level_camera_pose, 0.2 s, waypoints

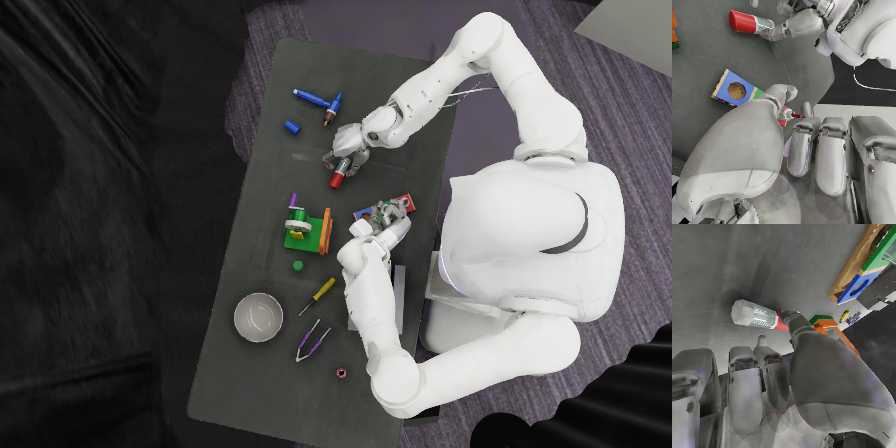R 14 1367 454, -14 94 -31, 91 0 -41, 41, tips -53 -64 200, -52 -115 198, -28 -72 101, -7 -73 95, 13 -82 86. L 137 1266 324, -11 33 94, 98 -11 15, 18, tips -45 76 193, -44 102 192, -26 75 101, -7 77 96, 12 80 85. Camera 1402, 0 98 21, 100 0 0
R503842363486594469591500459041t500500500i500500500m500500500r500500500l500500500 L534816331489533594598489515018t500500500i500500500m500500500r500500500l500500500

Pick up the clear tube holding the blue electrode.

R504846363486594468591500459044 L534816331489533594598489515020t500501500
